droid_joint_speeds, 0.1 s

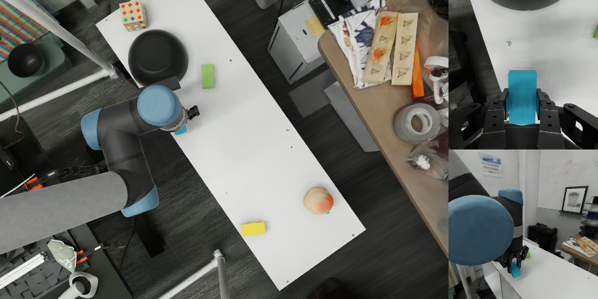R joints -191 -59 115 -146 -90 -90, 555 27 53, -1 1 -100, 98 -19 -1, 29. Camera 607 -137 1026, 2 4 -100, 86 -50 0

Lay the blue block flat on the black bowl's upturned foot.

[0.01, 0.01, -0.01, 0.00, 0.00, 0.01, 1.00]
